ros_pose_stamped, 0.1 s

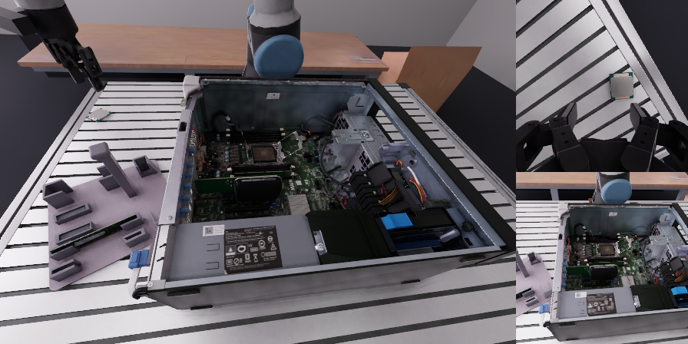R 392 -297 115, 0 1 -100, 5 -100 -1, 62. Camera 631 313 414, -57 -26 -78, -50 87 7
pose: {position: {x: 0.3916, y: -0.2965, z: 0.1149}, orientation: {x: -1.000, y: -0.025, z: 0.002, w: 0.004}}
gripper: {position: 0.0621}

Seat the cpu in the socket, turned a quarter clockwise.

pose: {position: {x: 0.3969, y: -0.3349, z: 0.0776}, orientation: {x: -0.998, y: -0.061, z: 0.000, w: 0.000}}
gripper: {position: 0.0620}
